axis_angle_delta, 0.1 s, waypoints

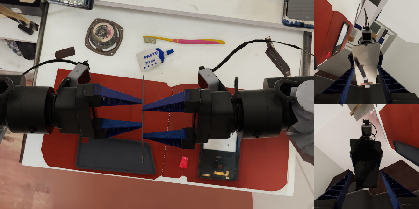R 286 2 155, 0 100 0, -50 0 -87, 81. L 304 22 145, 0 -100 0, 50 0 87, 67. Camera 186 -13 962, 16 0 -99, -1 -100 0

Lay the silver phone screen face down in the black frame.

right position: -0.1 0.1 0.0; rotation: -0.04 0.40 0.91 0.4; gripper: 6.1
left position: 0.1 0.0 0.1; rotation: 0.88 -0.47 0.12 0.4; gripper: 6.1
